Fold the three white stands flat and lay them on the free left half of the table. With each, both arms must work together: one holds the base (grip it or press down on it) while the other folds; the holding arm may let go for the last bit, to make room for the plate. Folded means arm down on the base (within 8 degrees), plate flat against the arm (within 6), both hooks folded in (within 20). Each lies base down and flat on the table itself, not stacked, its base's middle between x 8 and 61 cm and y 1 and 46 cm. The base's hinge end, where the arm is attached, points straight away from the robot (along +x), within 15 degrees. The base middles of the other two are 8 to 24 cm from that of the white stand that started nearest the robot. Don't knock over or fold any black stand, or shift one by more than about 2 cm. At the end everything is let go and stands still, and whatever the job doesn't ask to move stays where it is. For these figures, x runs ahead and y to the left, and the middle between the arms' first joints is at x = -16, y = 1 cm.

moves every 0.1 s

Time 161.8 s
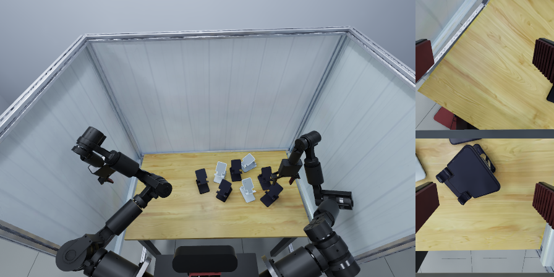C550 R603771388502600499600498502087e638738350 L382733380498596529573481566087e435706357

L500500501e500500500
L498500504501501502500e499503500
L497499509501502503500e498505500
L497498514501503504500e497506501
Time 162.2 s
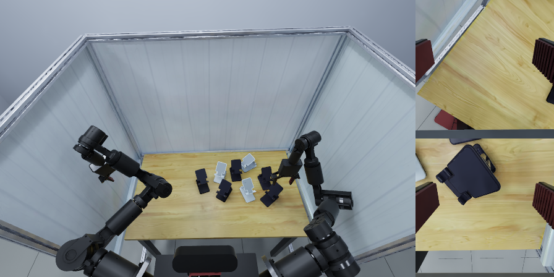C550 R603771388502600499600498502087e638738350 L383733383498595530575482564087e434707357

L498497518501504504500e496508501
L500497521502505505500e495510501
L502498524502506506500e494512500
L504500527501508506500e493514500
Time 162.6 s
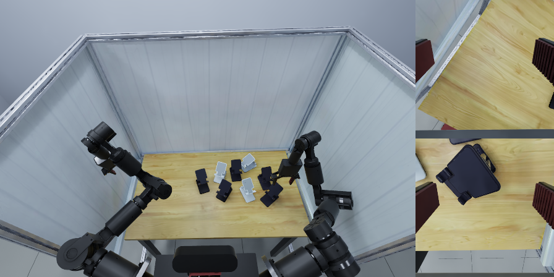C550 R603771388502600499600498502087e638738350 L384731392494594532580485558087e432711357

L508502528500509505500e492514500
L512505529499510505500e492515500
L516509528498511505500e491517499
L520514526497511504500e491518499
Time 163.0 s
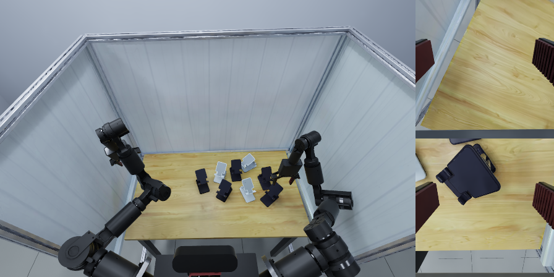C550 R603771388502600499600498502087e638738350 L390734404494595531588491546087e429716357

L523518524496512504500e490518498
L527523520495512503500e490519498
L530529515493512502500e489519497
L532535509491512501500e489519497
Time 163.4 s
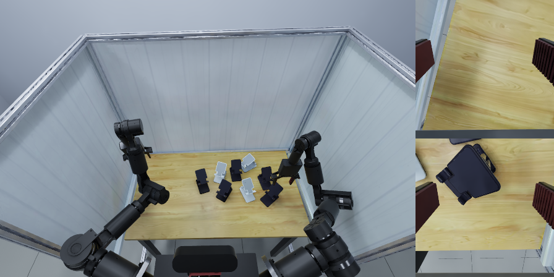C550 R603771388502600499600498502087e638738350 L403744412497597523595496531087e425723356

L533540502489511500500e488519496
L533543495487510500500e488518496
L531545488486510499500e488518496
L529547481485509498500e489518495
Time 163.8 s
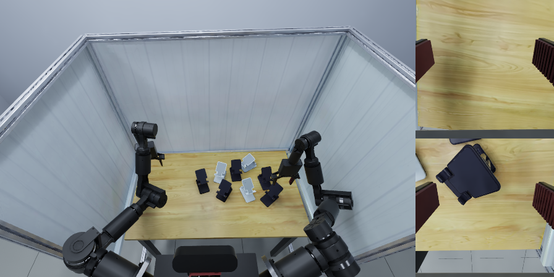C550 R603771388502600499600498502087e638738350 L417761409501600504598498519087e420730354

L527547475483507498500e489517494
L525546469483506499500e489516494
L521543465483505499500e489516494
L518540462482504499500e489515494
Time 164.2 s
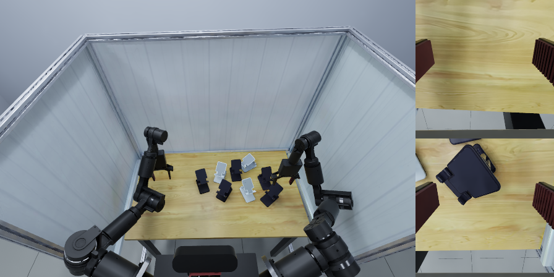C550 R603771388502600499600498502087e638738350 L428779396504598478599499512087e416737352

L515536461482503498500e490513494
L512531461484502499500e491513494
L510526463485501499500e492512494
L508522465486501499500e492510495
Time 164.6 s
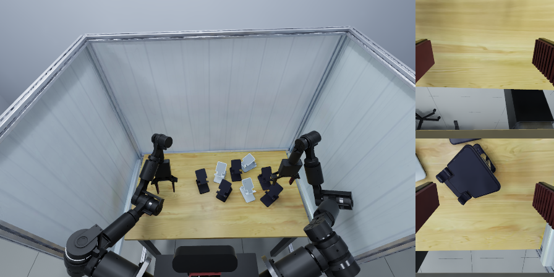C550 R603771388502600499600498502087e638738350 L433790380506589456599499511087e413741350

L506518468487500500500e493509495
L505514473489500500500e494507496
L504511479492500500500e496506496
L502508485495500500500e497505497
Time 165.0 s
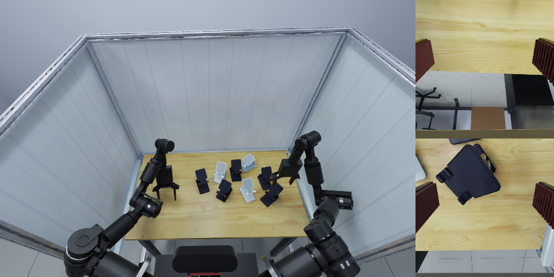C550 R603771388502600499600498502087e638738350 L435794370506582444599500511087e411744349

L501505491497500500500e498503498
L501503497e499501499
L500502500
L500502501
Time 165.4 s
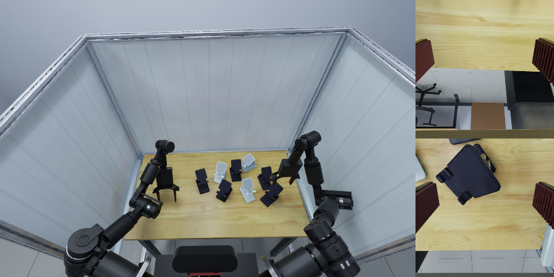C550 R603771388502600499600498502087e638738350 L436795368506580441599500511087e410744348

L500502501
L500502501
L500502501
hold
R489502504501498500500e494502502
R460507512505492501500e479505507
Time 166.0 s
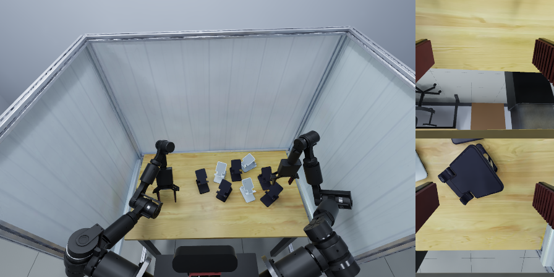C550 R600772389502600500600498505087e635739351 L435796368506580441599500511087e410745348

R426508518510484503500e463508512
R404504518514479504500e454507514
R405497512514479504500e454503513
R433494505510485503500e467500509
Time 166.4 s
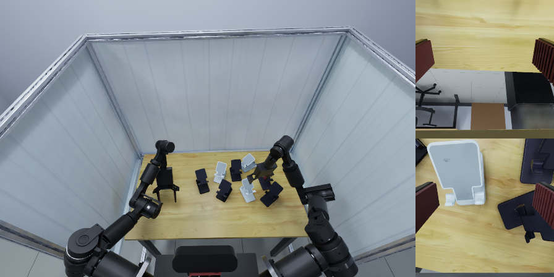C550 R565773395494598517595500531087e621741355 L435796368506580441599500511087e410745348

R470496501504494501500e485499504
R493499499
hold
hold
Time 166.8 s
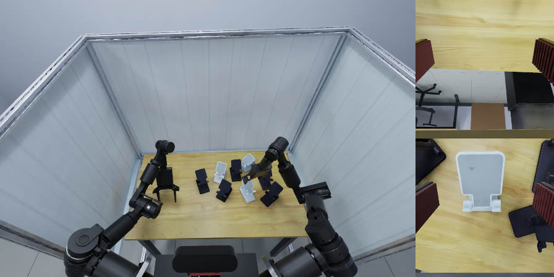C550 R561773395493598519594500534087e617742355 L435796368506580441599500511087e410745348

hold
R496520503e503509492
R492559507497499500500e508524478
R494570503496498499500e509526475
R499540498497499499500e505514486
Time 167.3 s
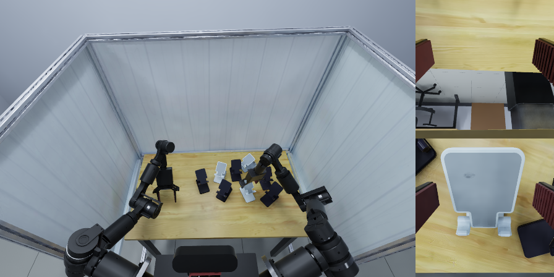C550 R559791396494599516594501535087e620748350 L435796368506580441599500511087e410745348

R501511498
hold
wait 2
R500499500500500500469
R500500500500500500469
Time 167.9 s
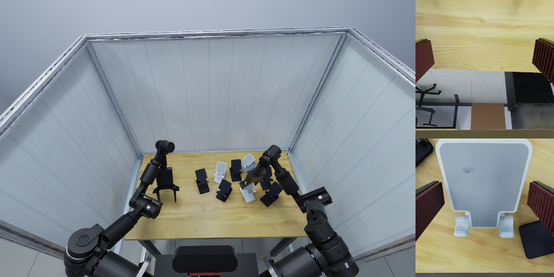C550 R559793396494599515594500535071e620749349 L435796368506580441599500511087e410745348

R500500500500500500478
R500500500500500500494
R500500500500500500493
R500500500500500499493
R500497500
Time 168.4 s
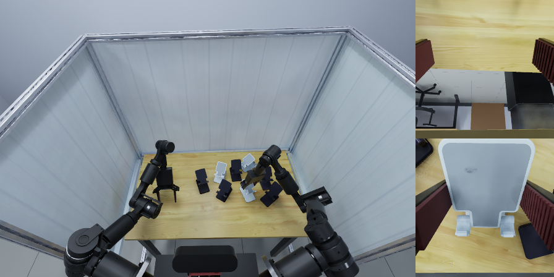C550 R559792396494599516594500535064e620748349 L435796368506580441599500511087e410745348

R500494500
R500482501
R499471500
R499460501
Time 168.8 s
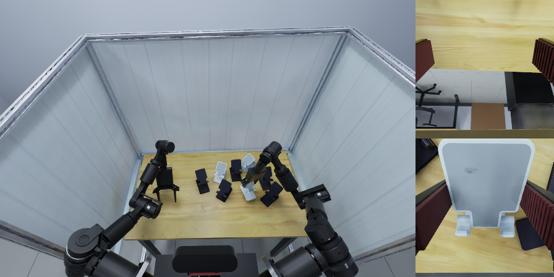C550 R559787396494599515594500535064e618746352 L435796368506580441599500511087e410745348

R499454502
R499449502e494468524
R499447501e495463524
R496447500
